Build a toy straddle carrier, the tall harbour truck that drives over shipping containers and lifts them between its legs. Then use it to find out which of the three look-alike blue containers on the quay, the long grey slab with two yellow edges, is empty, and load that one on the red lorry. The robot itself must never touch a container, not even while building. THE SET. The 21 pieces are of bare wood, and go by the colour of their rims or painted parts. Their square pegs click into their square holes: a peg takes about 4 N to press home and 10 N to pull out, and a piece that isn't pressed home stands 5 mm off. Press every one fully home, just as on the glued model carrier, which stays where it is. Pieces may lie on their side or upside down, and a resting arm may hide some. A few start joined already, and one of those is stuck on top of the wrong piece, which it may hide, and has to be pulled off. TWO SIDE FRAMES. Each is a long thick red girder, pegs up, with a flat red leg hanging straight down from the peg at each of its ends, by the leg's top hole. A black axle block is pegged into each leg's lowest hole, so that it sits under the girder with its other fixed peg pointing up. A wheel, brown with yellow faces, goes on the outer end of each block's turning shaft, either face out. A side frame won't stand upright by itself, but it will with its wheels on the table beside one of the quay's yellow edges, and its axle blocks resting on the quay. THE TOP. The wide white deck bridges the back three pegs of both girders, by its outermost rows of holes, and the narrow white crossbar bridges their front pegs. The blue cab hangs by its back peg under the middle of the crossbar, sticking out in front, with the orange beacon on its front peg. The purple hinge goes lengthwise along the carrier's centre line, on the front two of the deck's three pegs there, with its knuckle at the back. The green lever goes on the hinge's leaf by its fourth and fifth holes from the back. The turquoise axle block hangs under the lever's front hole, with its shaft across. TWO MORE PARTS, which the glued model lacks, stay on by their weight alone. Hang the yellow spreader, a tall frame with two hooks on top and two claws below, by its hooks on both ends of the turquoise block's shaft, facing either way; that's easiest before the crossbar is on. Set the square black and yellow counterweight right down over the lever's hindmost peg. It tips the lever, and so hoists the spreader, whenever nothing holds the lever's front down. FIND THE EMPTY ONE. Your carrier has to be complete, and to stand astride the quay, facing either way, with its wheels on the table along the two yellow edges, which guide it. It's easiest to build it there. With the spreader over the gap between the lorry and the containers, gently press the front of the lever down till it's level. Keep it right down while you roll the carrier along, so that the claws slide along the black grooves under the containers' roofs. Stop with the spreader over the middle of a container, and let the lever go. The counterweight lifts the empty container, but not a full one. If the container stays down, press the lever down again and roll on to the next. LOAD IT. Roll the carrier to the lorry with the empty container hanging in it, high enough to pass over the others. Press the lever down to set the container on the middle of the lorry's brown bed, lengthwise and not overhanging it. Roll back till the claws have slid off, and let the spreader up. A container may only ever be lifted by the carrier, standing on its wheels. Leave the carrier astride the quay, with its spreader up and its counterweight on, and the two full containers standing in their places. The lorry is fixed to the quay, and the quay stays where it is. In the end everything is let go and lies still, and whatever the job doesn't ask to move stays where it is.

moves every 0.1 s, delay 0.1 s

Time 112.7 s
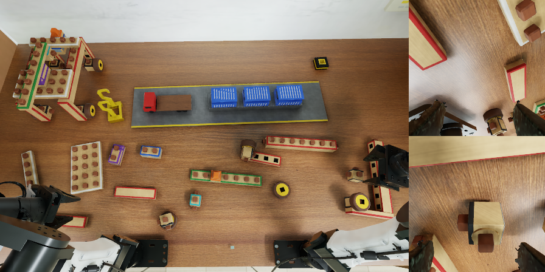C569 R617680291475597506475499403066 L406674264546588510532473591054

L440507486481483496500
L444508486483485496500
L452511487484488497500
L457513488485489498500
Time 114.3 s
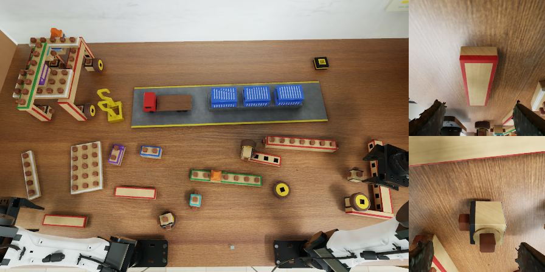C569 R617680292475597506475499403066 L381682258552585499505499600054

hold
hold
R499504495498500501500 L502504500500500499500
R499509491497499502500 L504507499500501497500
R498512493497499501500 L504510500499501497500
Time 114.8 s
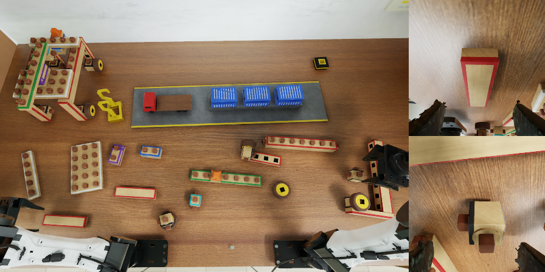C569 R616681291474596505475498403066 L381683258552586499505499600054

R498514496 L502512500
R498514497 L506518500
R497515498 L511522499499501497500
R496514499 L514521500499501497500
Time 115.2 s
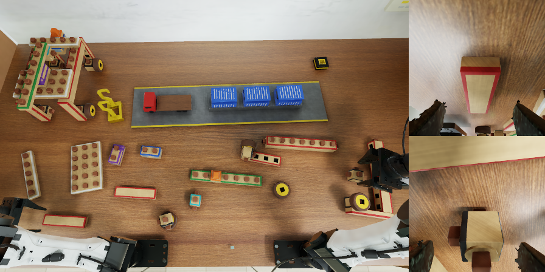C569 R615685291473596504475498403066 L381686257551586498505499600054

R496513501500500500500 L513518501
R498511501 L509515502500500499500
R499509501500501499500 L506513502
R499505501 L504508502
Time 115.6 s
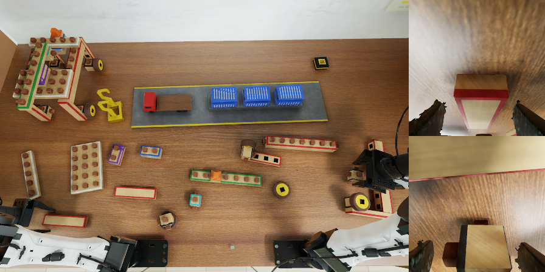C569 R614690291474596505477498403066 L384692257551586498505499600054

L503504502
L503503502
L503503502
L503503502
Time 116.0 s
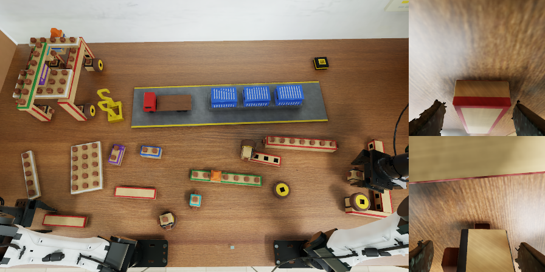C569 R614691291474596505476498403066 L384693257551586498505500600054

L502502502
L502502501
L501502500
hold
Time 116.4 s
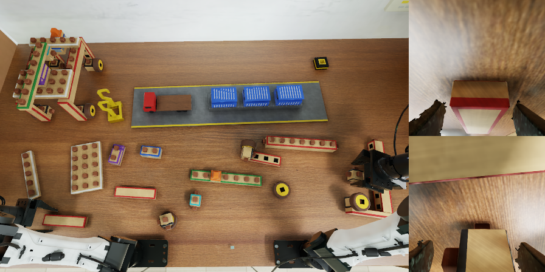C569 R614691291474596505476498403066 L385693258552586497505500600054

hold
hold
R501500500500500500460 L500500501500500501460
R501500500500500500460 L500500501500500501460
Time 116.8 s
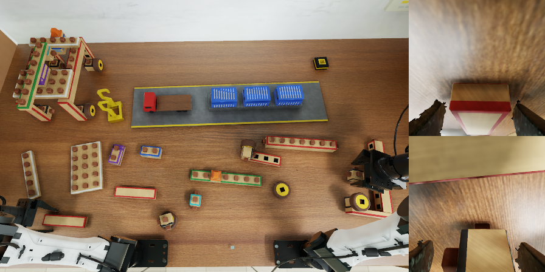C569 R614691291474596505475498403055 L385693258552585497505500600043

R501499500500500500460 L500500500500500500467
R500499500500500500460 L500499500500500500470
R501499500500500500460 L500500500500500500470
R501499500500500500460 L500500500500500500470
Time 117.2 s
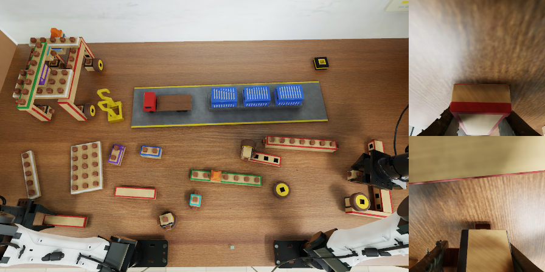C569 R614691291474596505475498403042 L385693258552585497505500600030

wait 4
R499482504502498499490 L498483501500500501490
R497465506503497499490 L496467501
R479464508502491502490 L501466508501508505490
R463468512504485504490 L501471516503517512490
R447477516503479509490 L508475523504525515490
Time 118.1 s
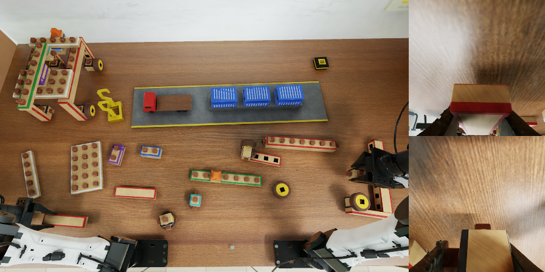C569 R607684291469595499482494402042 L388687260553585494511500599030

R441482519503476511490 L513479523504530514490
R439484519503474512490 L514481521504531513490
R439485519503474513490 L513482520504532513490
R440487516501475513490 L512482520505531513490
